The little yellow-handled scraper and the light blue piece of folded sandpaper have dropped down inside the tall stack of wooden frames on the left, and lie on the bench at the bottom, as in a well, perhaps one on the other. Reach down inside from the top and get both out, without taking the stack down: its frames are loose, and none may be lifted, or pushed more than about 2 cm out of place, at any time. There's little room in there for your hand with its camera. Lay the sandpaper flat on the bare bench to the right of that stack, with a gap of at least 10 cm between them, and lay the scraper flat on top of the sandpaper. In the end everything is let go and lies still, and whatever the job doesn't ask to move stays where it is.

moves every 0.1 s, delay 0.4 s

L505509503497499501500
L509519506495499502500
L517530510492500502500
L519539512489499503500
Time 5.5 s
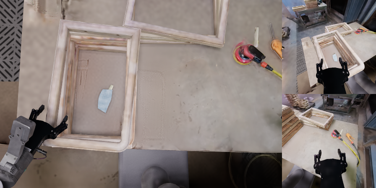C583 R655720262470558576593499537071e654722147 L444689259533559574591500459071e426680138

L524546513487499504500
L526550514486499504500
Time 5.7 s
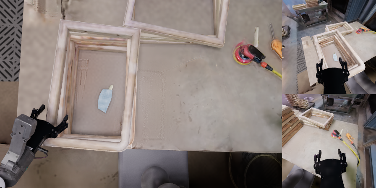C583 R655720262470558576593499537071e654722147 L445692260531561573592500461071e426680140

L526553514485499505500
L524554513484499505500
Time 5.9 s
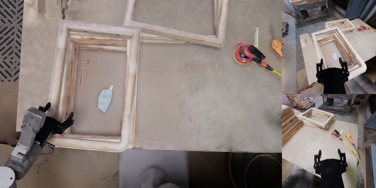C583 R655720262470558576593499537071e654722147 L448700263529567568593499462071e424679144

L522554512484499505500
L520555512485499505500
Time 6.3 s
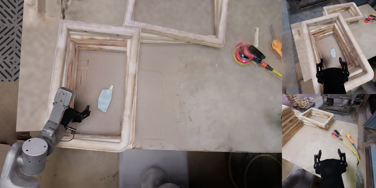C583 R655720262470558576593499537071e654722147 L458720269522581554594497466071e421676160

L516556511485498506500
L515557511485498506500
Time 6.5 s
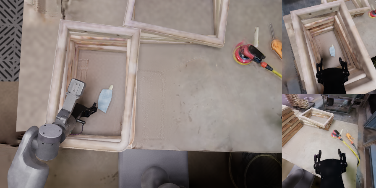C583 R655720262470558576593499537071e654722147 L462731272519587545594497467071e421674170

L514558508486498505500
L513557507487498505500
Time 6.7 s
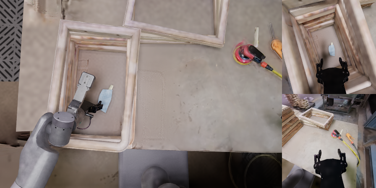C583 R655720262470558576593499537071e654722147 L465742274515593535595496470071e422675181

L510552504490498505500
L508547504493499504500
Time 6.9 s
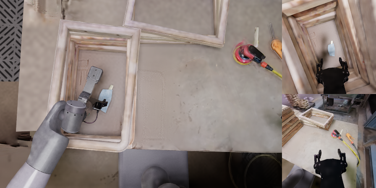C583 R655720262470558576593499537071e654722147 L468754277510596525596497472071e425676192

L504538501495499502500
L504531500496499501500e514503518
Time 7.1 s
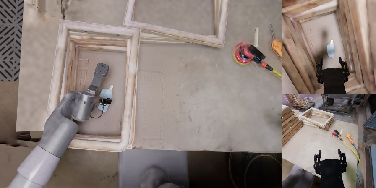C583 R655720262470558576593499537071e654722147 L471765279507598516596498473071e430678202

L501520500e510497513
L500511501
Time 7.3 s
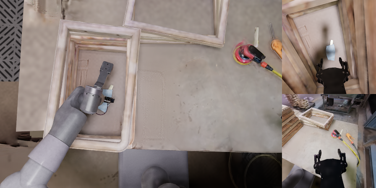C583 R655720262470558576593499537071e654722147 L472774280503599512597500474071e434681208

L499504501
L501502500
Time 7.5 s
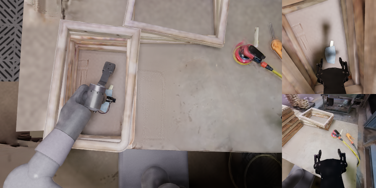C583 R655720262470558576593499537071e654722147 L473781280503600509597499475071e436682212

hold
hold
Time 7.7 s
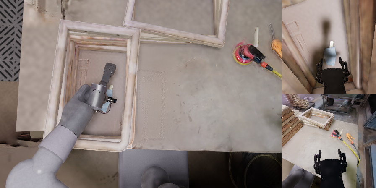C583 R655720262470558576593499537071e654722147 L473783280502600508597500475071e438682214

hold
hold
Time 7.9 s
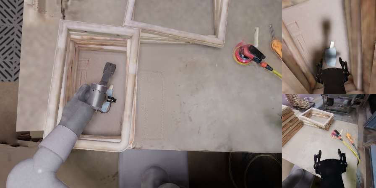C583 R655720262470558576593499537071e654722147 L474784280502600508597500475071e438682214

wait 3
L500502499
L499504499
L499505499
L499505499
L500505499e504495505
L500505499e504493506
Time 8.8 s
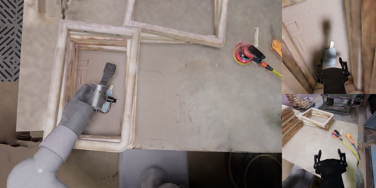C583 R655720262470558576593499537071e654722147 L473785280503600508597500475071e438682214

L499503501
L499503501
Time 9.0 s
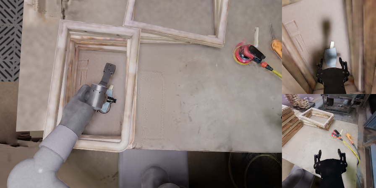C583 R655720262470558576593499537071e654722147 L473786280502600508597500475071e438682214

L499504501
L499505499
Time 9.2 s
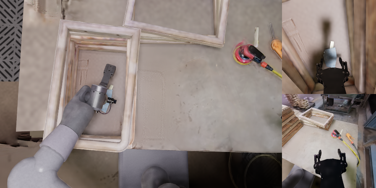C583 R655720262470558576593499537071e654722147 L473787279503600508597499475071e439682215

L500505499
L500505499
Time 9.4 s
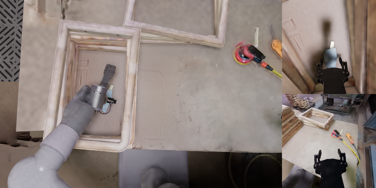C583 R655720262470558576593499537071e654722147 L473788280503600508597500475071e439681215

L500505499e504496505
L499505500e504496505
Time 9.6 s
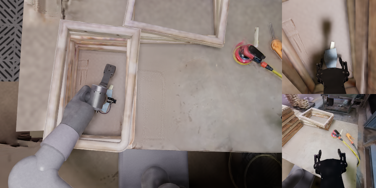C583 R655720262470558576593499537071e654722147 L473789279502600508597500475071e439682215

L499503502
L499503502
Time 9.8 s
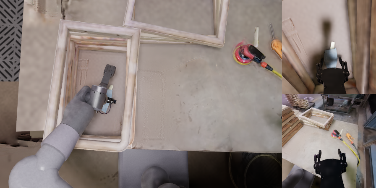C583 R655720262470558576593499537071e654722147 L473790279503600508597500475071e440682216

L500504500
L500505499
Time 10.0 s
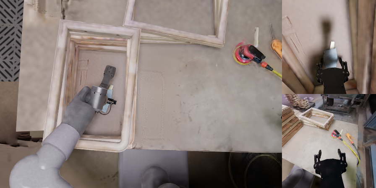C583 R655720262470558576593499537071e654722147 L473791279503600508597499475071e440681216

L500504499
L500504500
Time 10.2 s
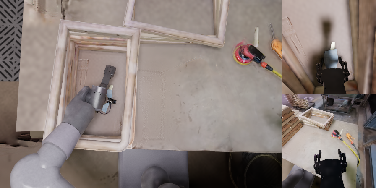C583 R655720262470558576593499537071e654722147 L473792279503600508597500475071e441681217

L500504501
L500503500
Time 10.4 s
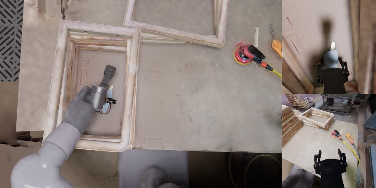C583 R655720262470558576593499537071e654722147 L473793279502600508597500475071e441682217

L500503499
L500500500
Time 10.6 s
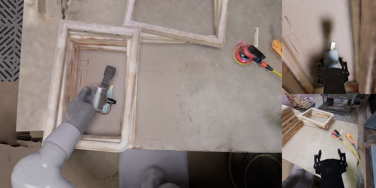C583 R655720262470558576593499537071e654722147 L473793279502600508597500475071e441682217

hold
hold
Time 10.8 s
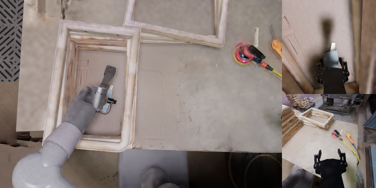C583 R655720262470558576593499537071e654722147 L473794279503600508597500475071e441682217

hold
L500500500500500500460
L500499500500500500460
L499501499500500500460
L499501498500500500460
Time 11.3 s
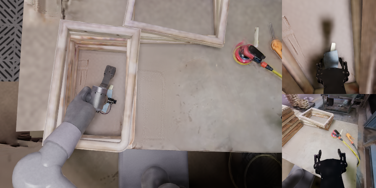C583 R655720262470558576593499537071e654722147 L473794280503600508597500475071e441682217

L499501498500500500460
L499501498500500500460
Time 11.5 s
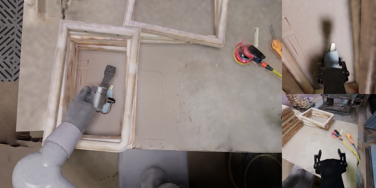C583 R655720262470558576593499537071e654722147 L473794280503600509597499475059e441682217

hold
hold
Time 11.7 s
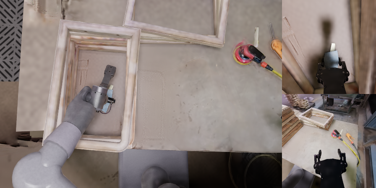C583 R655720262470558576593499537071e654722147 L473794280503600509597499475058e441682217

hold
hold
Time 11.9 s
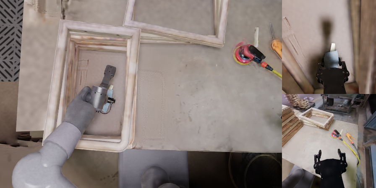C583 R655720262470558576593499537071e654722147 L473794280503600509597499475058e441682217

L499489499
L499478499
L499461505
L499451507503501499490
L499441510505501499490
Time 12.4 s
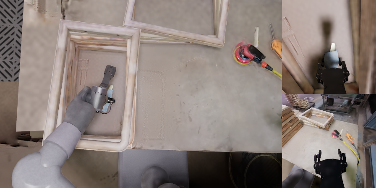C583 R655720262470558576593499537071e654722147 L473793278503600508597499475058e441681217

L498436510506501499490
L500433512507502498490
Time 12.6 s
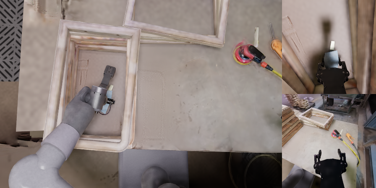C583 R655720262470558576593499537071e654722147 L473786278503600507597499475058e439679215

L501434511507502498490e492469483
L503434511508503498490e495468484
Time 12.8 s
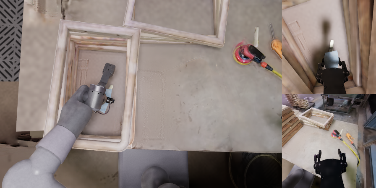C583 R655720262470558576593499537071e654722147 L472776279503600509597499474058e436674212

L504434509508503499490
L509435508508503499490
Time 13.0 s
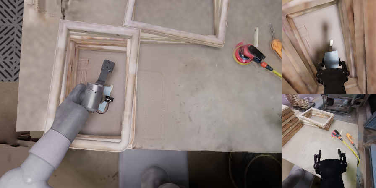C583 R655720262470558576593499537071e654722147 L472763281504599513596499473058e434669209

L513435509508504499490
L523438508507505498490
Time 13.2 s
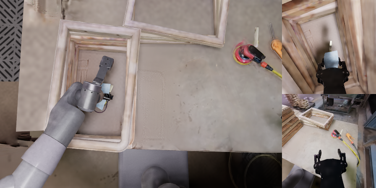C583 R655720262470558576593499537071e654722147 L473750282506598517596499471058e433663205

L531442506507506499490e513463497
L542452504505508500490e521458503
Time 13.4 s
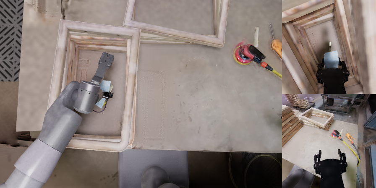C583 R655720262470558576593499537071e654722147 L475738283507597521595500469058e432659203

L547459502503509500490
L554472500501511500490
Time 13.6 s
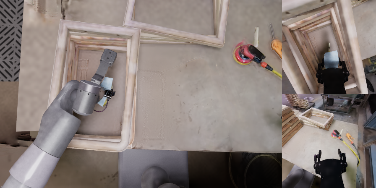C583 R655720262470558576593499537071e654722147 L479726284509596525594500466058e433654202

L558481499500512500490e535470516
L561496497499512500490e540472519
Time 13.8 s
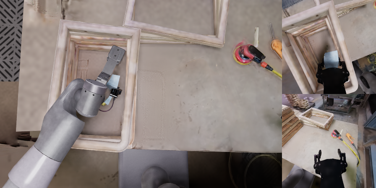C583 R655720262470558576593499537071e654722147 L487716285511595527592500461058e437647202

L558506498499511501490
L554521495497510501490
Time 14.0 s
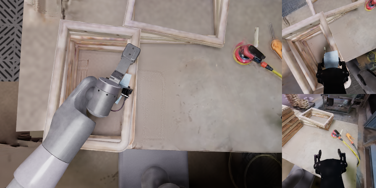C583 R655720262470558576593499537071e654722147 L498710285514595527589500454058e443640205

L552532494497509501490e539496524
L545542492497508501490e538500523
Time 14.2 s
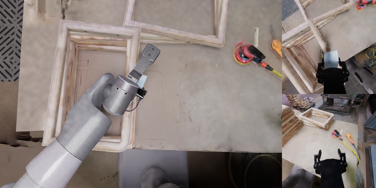C583 R655720262470558576593499537071e654722147 L511709284517595525585499447058e450636209

L537547492497507503490
L532551491497505502490
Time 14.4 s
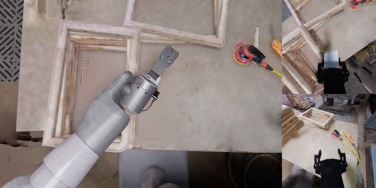C583 R655720262470558576593499537071e654722147 L522713284517596522581499441058e457634214

L531553490497504502490
L528555489497503503490
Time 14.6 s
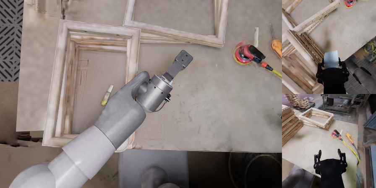C583 R655720262470558576593499537071e654722147 L532721282518597519577498436058e465634219

L527556489497502503490
L525556488497501503490e523542523
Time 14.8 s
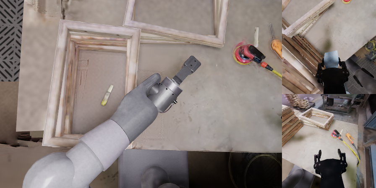C583 R655720262470558576593499537071e654722147 L539731281518597516575497433058e471637224

L523556487496500504490e520550521
L524558484496499503490
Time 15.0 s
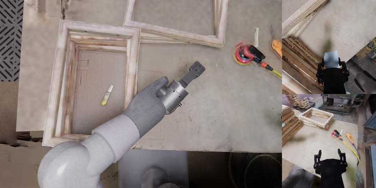C583 R655720262470558576593499537071e654722147 L545742279516598514573498432058e477642229

L524558484496499503490
L518552488497499503490e519550508
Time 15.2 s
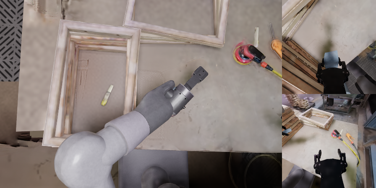C583 R655720262470558576593499537071e654722147 L549754277513598512573499432058e482650234

L513547491498499503490e511552504
L510539491497498500490
